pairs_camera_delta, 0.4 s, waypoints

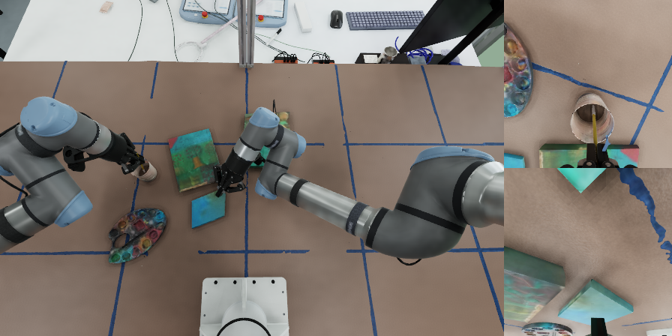R -110 86 799, -49 76 42, 76 61 -20, 0. L -360 -25 747, 12 24 96, -34 -90 26, 5. Camera 829, 2 -34 -94

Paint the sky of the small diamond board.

R: position x=-1 y=+1 z=-1 rotation rx=+0.0 ry=-0.1 rz=+0.0 grip=+1 | L: position x=+4 y=-8 z=-23 rotation rx=-0.6 ry=-0.2 rz=+0.0 grip=-5
